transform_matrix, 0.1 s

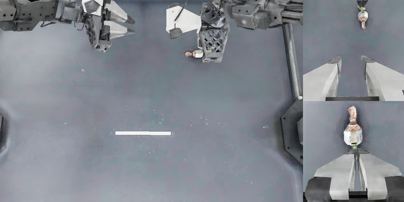R 238 -168 41, -1 2 -100, 100 0 -1, 0. L 261 36 105, 1 -90 -44, -100 -1 -1, 24. Camera -141 -7 810, 28 -2 -96, 0 -100 2
right matrix: -0.003 1.000 -0.008 0.238 1.000 0.003 0.019 -0.168 0.019 -0.008 -1.000 0.041; gripper: 0.000
left matrix: -0.001 -1.000 0.012 0.261 -0.442 -0.010 -0.897 0.036 0.897 -0.007 -0.442 0.105; gripper: 0.024

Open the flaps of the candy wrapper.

right matrix: -0.033 0.999 -0.007 0.233 0.999 0.033 0.015 -0.161 0.016 -0.007 -1.000 0.037
left matrix: -0.002 -1.000 0.012 0.261 -0.442 -0.010 -0.897 0.036 0.897 -0.007 -0.442 0.105
